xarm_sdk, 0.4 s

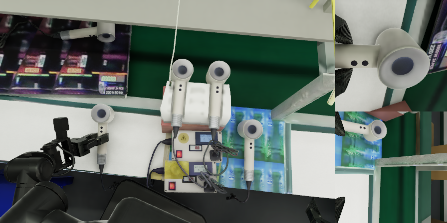R 381 -436 270, 75 33 -57, 40 -92 -2, 95. L 264 341 38, 65 -25 -72, 24 -83 50, 38. Camera 173 5 1148, 26 12 -96, 43 -90 0
right.set_servo_cartesian([381.4, -435.9, 269.7, -178.4, -55.0, 22.2])
right.set_gripper_position(850)
left.set_servo_cartesian([263.8, 341.1, 38.4, 145.3, -28.7, 34.2])
left.set_gripper_position(345)

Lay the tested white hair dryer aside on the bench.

left.set_servo_cartesian([263.9, 340.9, 38.4, 145.4, -28.7, 34.0])
left.set_gripper_position(0)
